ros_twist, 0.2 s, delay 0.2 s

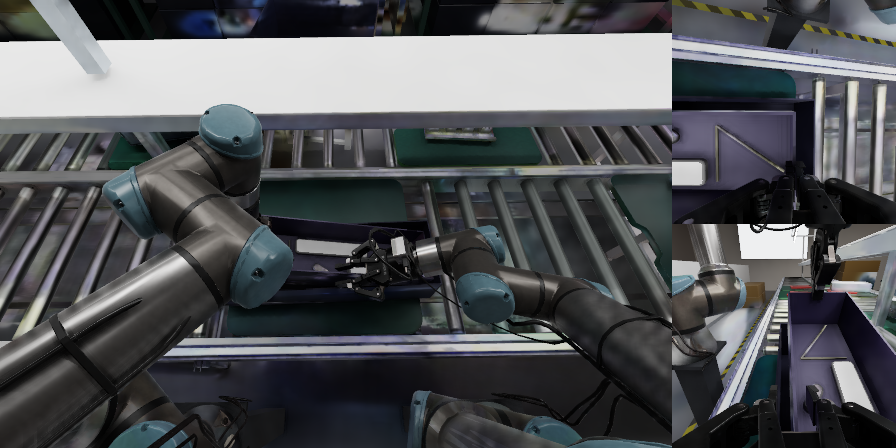R 322 7 134, -3 91 -42, 100 3 -1, 34. L 380 225 206, 0 26 -97, -4 96 26, 4. Camera 90 15 767, 50 0 -87, -1 -100 -1

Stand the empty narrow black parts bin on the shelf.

right_twist: {linear: {x: -0.001, y: 0.002, z: 0.003}, angular: {x: 0.00, y: 0.00, z: 0.00}}
right_gripper: {position: 0.000}
left_twist: {linear: {x: -0.001, y: -0.002, z: 0.000}, angular: {x: 0.00, y: 0.00, z: 0.00}}
left_gripper: {position: 0.000}
